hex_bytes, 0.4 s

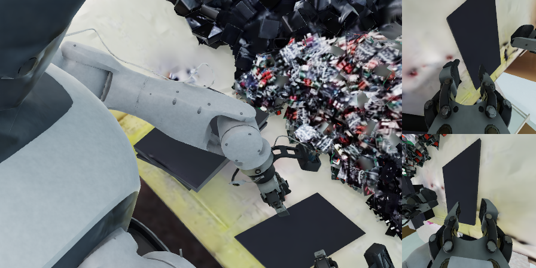R 264 932 129, 12 78 61, 44 51 -74, 45. L 181 933 258, 45 82 -35, 11 -44 -89, 39. Camera 987, 0 91 42, 100 0 0

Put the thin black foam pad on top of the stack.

7DD82B855800800800B267D77E28628007FF800ADF
